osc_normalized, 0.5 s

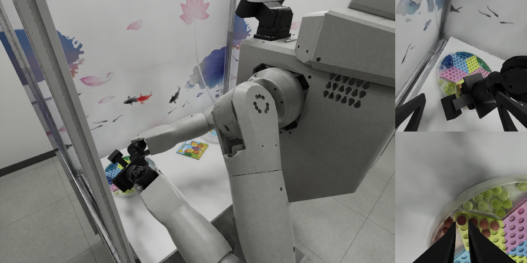R 463 340 45, 3 14 -99, 76 63 12, 15. L 386 403 230, 89 4 -46, 21 -92 34, 89. Camera -262 582 830, 63 -54 -56, -65 -76 0

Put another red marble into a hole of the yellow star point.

[-0.022, -0.089, 0.086, 0.251, 0.214, 0.093, 1.00, 0.000, 0.000, 0.000, 0.000, 0.000, 0.000, -1.00]
